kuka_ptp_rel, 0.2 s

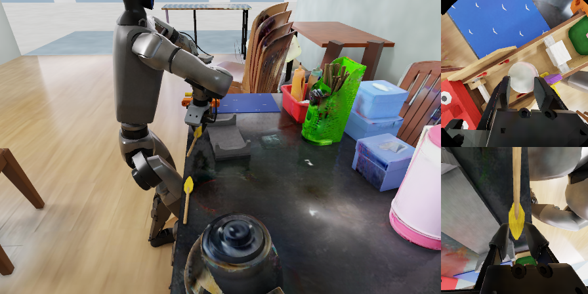R joints -64 -58 75 -30 -66 -63 44, 133 -88 59, -6 11 -99, -82 56 11, 25. L joints -70 81 -97 32 -60 -1 -50, 286 282 91, 26 -39 -88, -82 -57 1, 34. Camera -124 -886 519, 33 78 -54, 92 -39 0

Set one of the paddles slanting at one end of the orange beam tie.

R: PTP_REL {A1 0.85, A2 -3.27, A3 -3.52, A4 2.58, A5 0.94, A6 1.94, A7 -6.23}
R: GRIP(0.0)
L: GRIP(0.0)
